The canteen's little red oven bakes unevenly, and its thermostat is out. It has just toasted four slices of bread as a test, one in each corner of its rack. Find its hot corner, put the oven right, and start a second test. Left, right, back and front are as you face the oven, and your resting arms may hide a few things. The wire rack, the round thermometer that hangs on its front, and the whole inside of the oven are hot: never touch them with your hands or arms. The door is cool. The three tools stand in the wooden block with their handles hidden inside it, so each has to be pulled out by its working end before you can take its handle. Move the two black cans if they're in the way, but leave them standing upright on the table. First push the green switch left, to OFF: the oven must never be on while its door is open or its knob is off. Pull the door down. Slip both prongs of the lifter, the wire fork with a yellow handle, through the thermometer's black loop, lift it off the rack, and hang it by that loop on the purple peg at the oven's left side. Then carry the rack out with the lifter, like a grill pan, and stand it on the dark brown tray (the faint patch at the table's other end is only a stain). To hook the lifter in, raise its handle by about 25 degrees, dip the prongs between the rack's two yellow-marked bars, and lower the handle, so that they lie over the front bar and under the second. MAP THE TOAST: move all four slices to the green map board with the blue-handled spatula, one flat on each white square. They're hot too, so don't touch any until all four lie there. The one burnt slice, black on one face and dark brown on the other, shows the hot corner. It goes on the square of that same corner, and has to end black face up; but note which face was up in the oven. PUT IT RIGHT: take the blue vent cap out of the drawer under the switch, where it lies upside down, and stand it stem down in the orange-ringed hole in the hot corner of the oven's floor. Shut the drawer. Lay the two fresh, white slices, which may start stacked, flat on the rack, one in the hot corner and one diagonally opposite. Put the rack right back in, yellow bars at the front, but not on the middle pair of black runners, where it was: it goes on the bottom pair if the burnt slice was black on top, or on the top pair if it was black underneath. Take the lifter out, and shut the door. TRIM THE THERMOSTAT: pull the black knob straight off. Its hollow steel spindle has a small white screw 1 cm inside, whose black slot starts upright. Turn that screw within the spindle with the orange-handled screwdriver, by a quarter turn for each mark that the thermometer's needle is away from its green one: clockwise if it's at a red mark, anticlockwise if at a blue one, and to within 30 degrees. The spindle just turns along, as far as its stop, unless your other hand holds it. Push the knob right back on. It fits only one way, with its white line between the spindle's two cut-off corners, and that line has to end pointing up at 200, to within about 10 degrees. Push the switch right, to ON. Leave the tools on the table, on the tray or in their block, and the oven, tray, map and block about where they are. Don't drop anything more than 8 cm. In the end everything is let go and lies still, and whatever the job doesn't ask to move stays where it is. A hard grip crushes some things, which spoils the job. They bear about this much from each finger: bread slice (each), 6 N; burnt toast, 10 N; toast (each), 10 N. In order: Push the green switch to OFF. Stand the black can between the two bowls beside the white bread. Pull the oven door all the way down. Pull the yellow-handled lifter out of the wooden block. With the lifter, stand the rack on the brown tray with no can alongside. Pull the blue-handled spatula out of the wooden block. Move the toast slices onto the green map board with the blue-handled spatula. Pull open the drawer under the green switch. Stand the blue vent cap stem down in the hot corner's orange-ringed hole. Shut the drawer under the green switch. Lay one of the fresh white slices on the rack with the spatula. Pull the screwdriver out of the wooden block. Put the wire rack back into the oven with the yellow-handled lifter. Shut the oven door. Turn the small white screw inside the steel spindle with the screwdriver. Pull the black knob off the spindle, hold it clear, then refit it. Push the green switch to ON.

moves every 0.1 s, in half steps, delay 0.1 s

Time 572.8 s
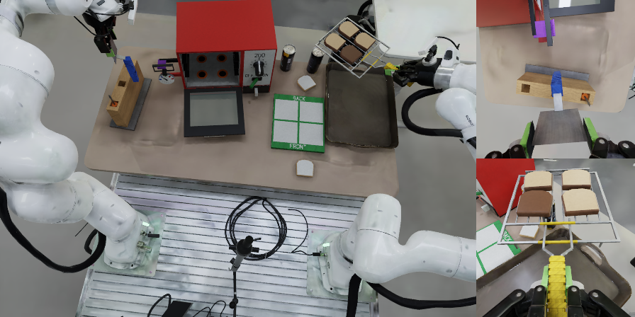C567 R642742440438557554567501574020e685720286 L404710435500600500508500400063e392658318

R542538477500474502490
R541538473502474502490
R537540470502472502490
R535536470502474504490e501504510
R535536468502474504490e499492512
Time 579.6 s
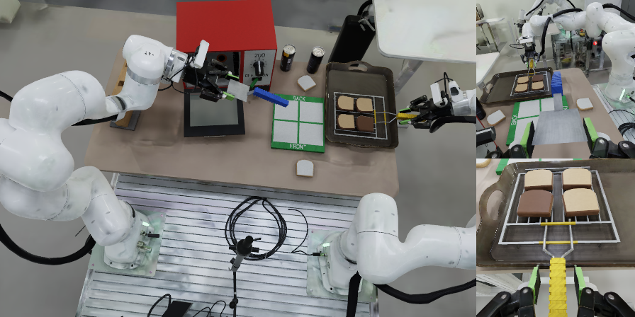C567 R667782416423563508511500599046e686726297 L505723405593532481481498402063e391658320

L508500497
L504498500
hold
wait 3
R522480498
R544460493
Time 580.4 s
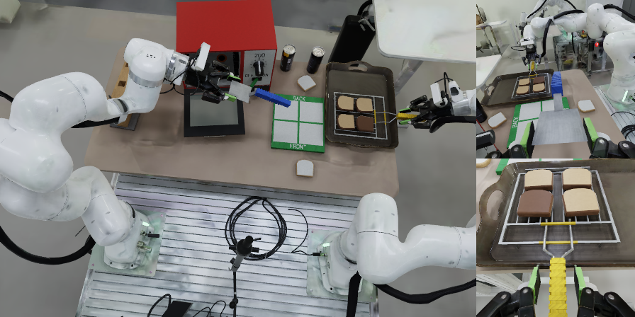C567 R668782416423563508511500599046e686725297 L506723405593532482481500402063e391658320

R521428472501492506500
R481414454499486512500
R446414446499486512500
R441418442499488512500
R433420439499488510500
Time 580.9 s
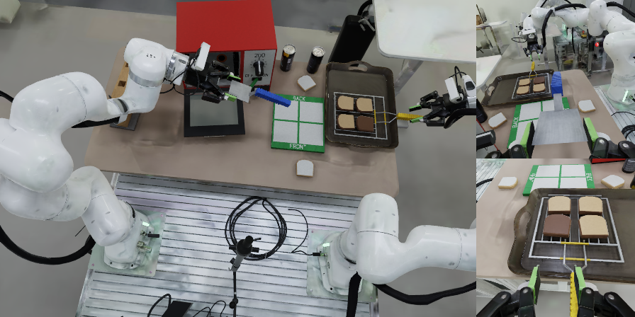C567 R664762406418557500501501600046e685720293 L506723405593531482481500402063e391658320

R432422445499490510500
R428424450499494508500
R426426448499496508500
R424428450499498508500
R419428455499500506500
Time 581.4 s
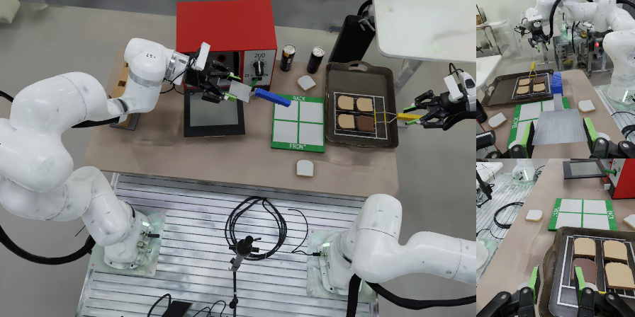C567 R646742392414550494494503600046e683715281 L506723405593531482481500402063e391658320

R413432459498502504500
R411434461498504504500
R407438464498506504500
R406442468498506504500
R413454477498506502500
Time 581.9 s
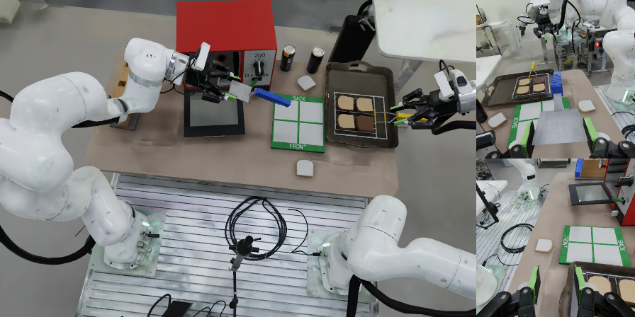C567 R623725383412547494496504600046e679711270 L506723405593531482481500402063e391658320

R428464486500508500500
R436470489500508500500
R457478491
R453482493500504502500
R445480498500506502500
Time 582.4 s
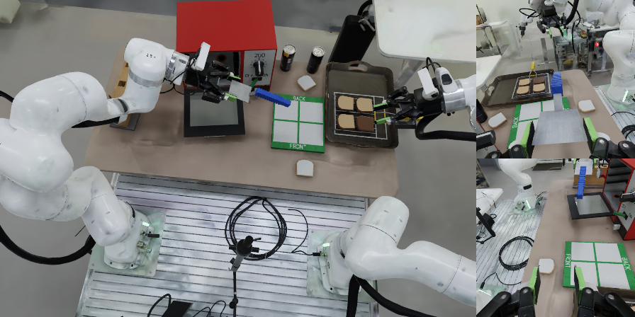C567 R609718381412547498500505600046e676708265 L506723405593531482481500402063e391658320

R425476496500508500500
R449484496500506498500
R456488499500506498500
R444486504500506500500
R422484505502508498500
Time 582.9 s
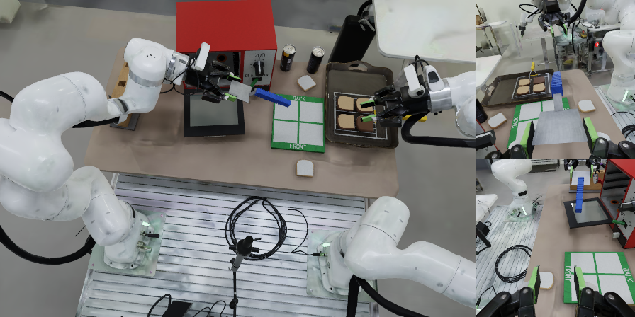C567 R594714381412548502505505600046e675706264 L506723405593531482481500402063e391658320

R448492504e488476497
R454494507500506500500e488476499
R447494510500506500500
R423494513502506496500
R445496510
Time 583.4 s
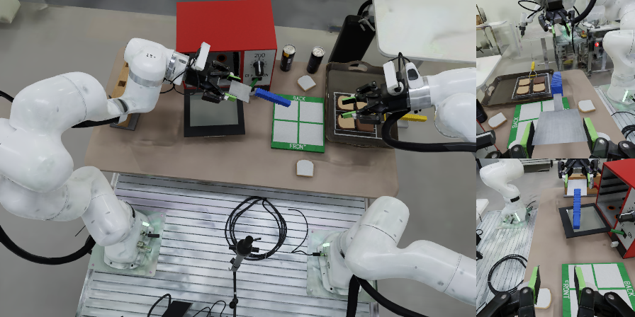C567 R578712383414550506510505599046e673700266 L506723405593531482481500402063e391658320

R453498513502506498500
R449500516502506500500
R426502518502506498500
R445502516
R454502519502504498500
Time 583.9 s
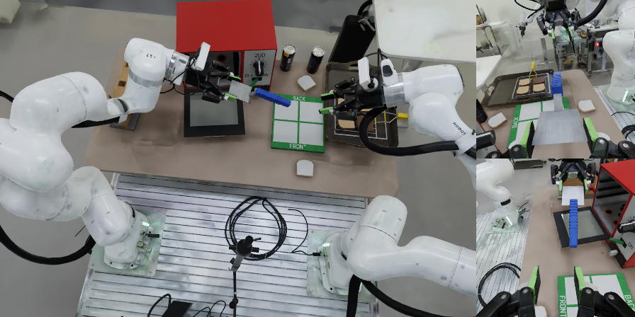C567 R564712387415552510514503599046e671693273 L506723405593531482481500402063e391658320

R454504519502506498500
R430508524502506496500
R446508518
R456506521502504500500
R464506522
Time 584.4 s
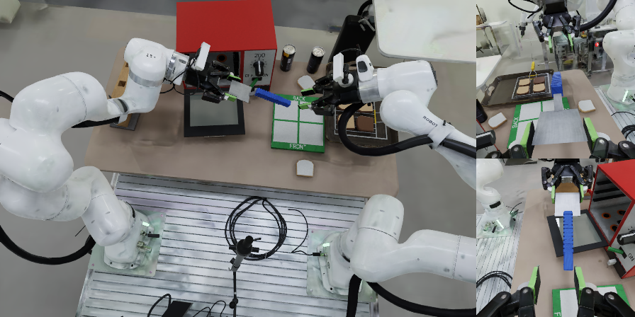C567 R552714392417554514517502599046e667686282 L506723405593531482481500402063e391658320

R450512524502502498500
R454510521
R474502517502502498500
R483502510
R483504508
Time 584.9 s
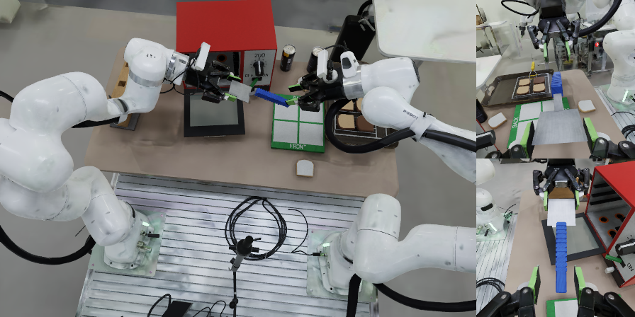C567 R543716396418555515518500598046e664682289 L506723405593531482481500402063e391658320

R481504508500502500500
R485502510
R489502507
R489502507
R487504507500502500500
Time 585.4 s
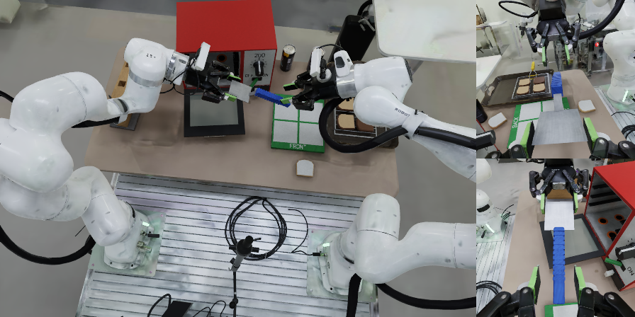C567 R539717397418555516519500598046e662679292 L506723405593531482481500402063e391658320

R489502507
R494500505
hold
hold
hold
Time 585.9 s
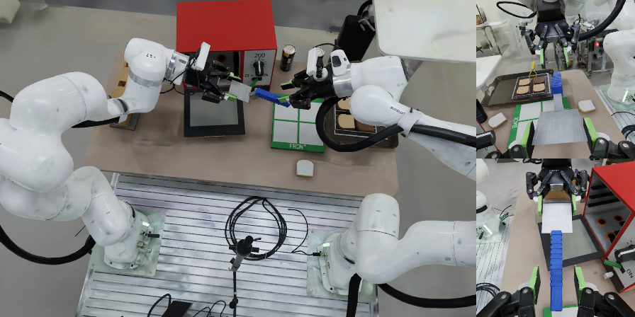C567 R537717399418556516519500598046e660678294 L506723405593531482481500402063e391658320

hold
R484514500
R470524501502500500500
R470520505
R475514507
R483510506
R479516506
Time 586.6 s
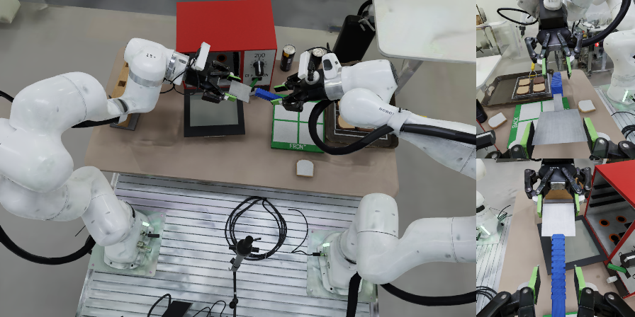C567 R532721399419556516519499598046e658677298 L506723405593531482481500402063e391658320

R481512506
R487508506
R488506503
R486508504
R485510506
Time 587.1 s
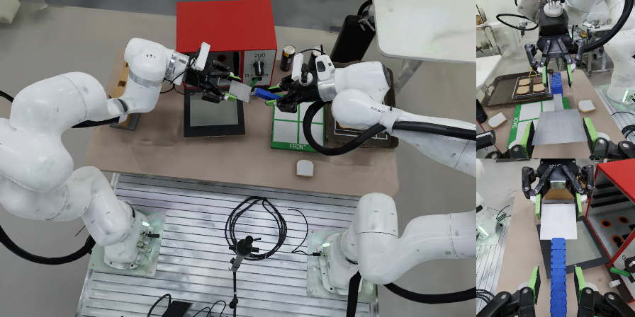C567 R528724399419556517519499598046e657676301 L506723405593531482481500402063e391658320

R487508506
R492504505500500502460
R496500502500500502460
R500500502502500502460
R500498500502500500468
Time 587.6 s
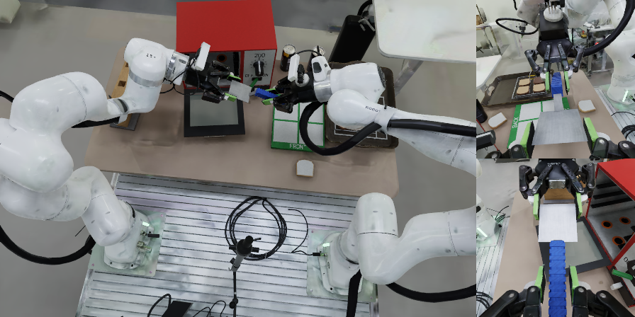C567 R526725400418555517520499598023e656675303 L506723405593531482481500402063e391658320

R498498498500500500477
R500498498500500500480
R500498500500500500480
R500498500500500500480
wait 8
L500500500500500500523
L500500500500500500523
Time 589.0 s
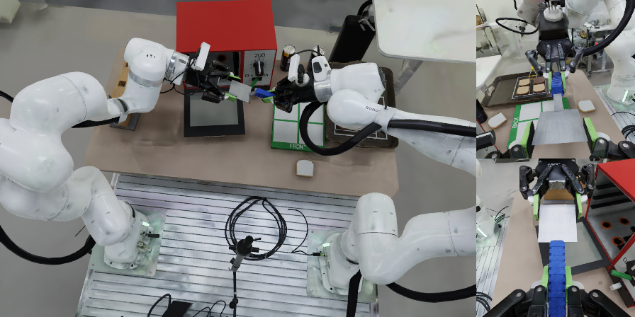C567 R526725400418555517520499598020e656676303 L506722405593531482481500402063e391658320

L500500500500500500523
L500500498500500498515
R502504500 L500498498500500498506
R500504500
hold
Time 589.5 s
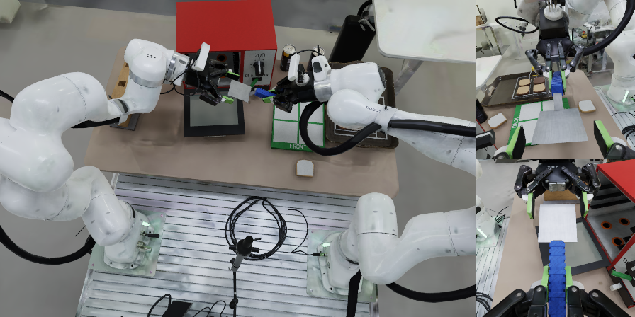C567 R526725400418555517520499598020e656676303 L506723405593531482481500402086e391658319

hold
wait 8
L472492505
L445484512
R521514504502500496490 L424496506501494510460
R541528508503500490490 L427514498504488520460
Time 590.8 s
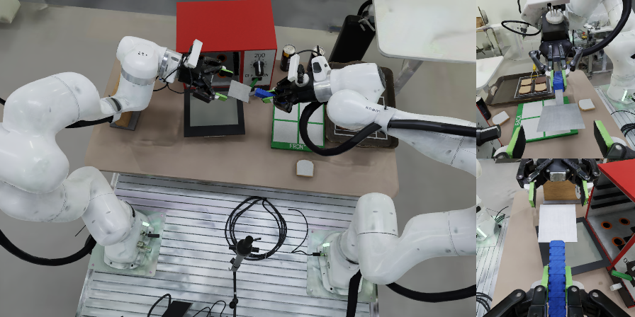C567 R527725400419555517520498598020e656675302 L496721407593532484483500402083e387658316

R543528505501502490490 L455518491504488518460
R547526505501502488490 L469520491504488516460
R551530506502500486490 L475532495504486518470
R566540511504500483490 L475534491506484521480
R543522503503500492490 L481518490504490514489
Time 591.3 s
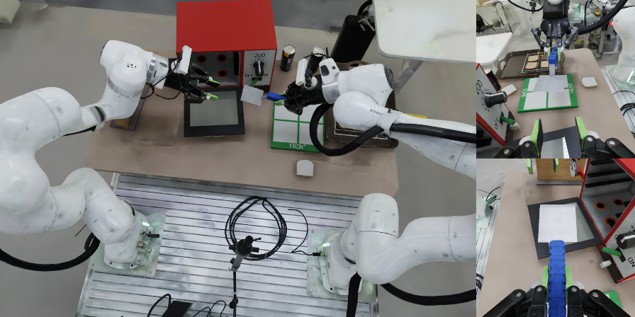C567 R541734403426564520520493598020e655674297 L487727405588547497495503400034e380660307

R538522502501500492490 L485518492504490514500
R549526505503500488490 L485526494504486516500
R572536510502500484490 L480530486506482519500
R547524505501500490490 L485516488503488512500
R541518504501500492490 L489516491503488512500
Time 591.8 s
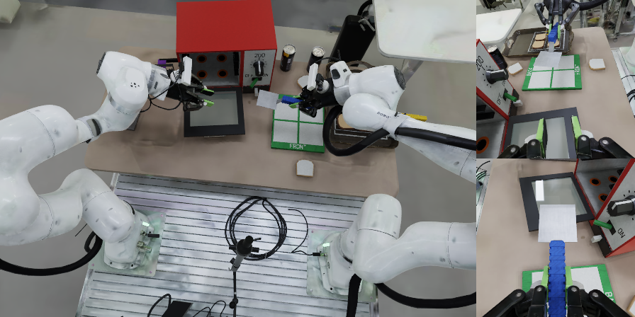C567 R553741405432570521520490598020e655674291 L483733402581558508505506400033e377662298

R551522506501500490490 L489524493504486516500
R574530510501500488490 L488528485504482520500
R547518505499498492490 L491514489503488512500
R541514506499498494490 L493514493503488512500
R553518506501500492490 L495520490504486516500
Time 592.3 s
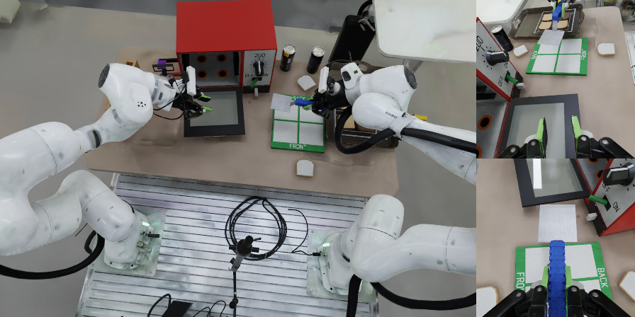C567 R564746406437575521518488598020e655674287 L481737400573566518515510402033e377664290

R578524510501500490490 L496526484504482520500
R548514501499500492490 L497514490503486512500
R540510502499498494490 L499514492503486512500
R553514506499498492490 L505516491504484514500
R579520507499500492490 L506520485506480517500
